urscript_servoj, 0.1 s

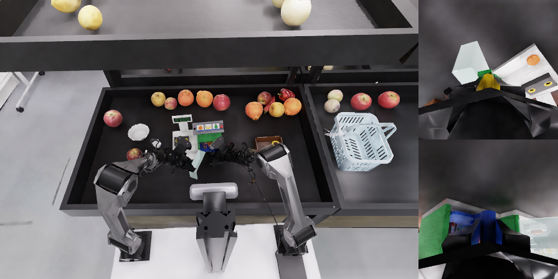R joints 25 134 -65 -42 -27 24, 428 -20 47, 51 56 -65, -73 68 1, 21. L joints -25 108 -53 -29 18 42, 345 101 122, 34 -32 -89, 66 75 -2, 17. Camera -160 -4 1084, 54 0 -84, -3 -100 -2
servoj([0.4442, 2.3437, -1.1281, -0.7245, -0.4788, 0.4237]) # right
rq_move(193) # right
servoj([-0.4421, 1.8763, -0.9201, -0.5087, 0.3080, 0.7341]) # left
rq_move(204) # left

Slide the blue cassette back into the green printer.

servoj([0.4395, 2.3584, -1.1641, -0.7483, -0.4541, 0.4573]) # right
rq_move(255) # right
rq_move(214) # left
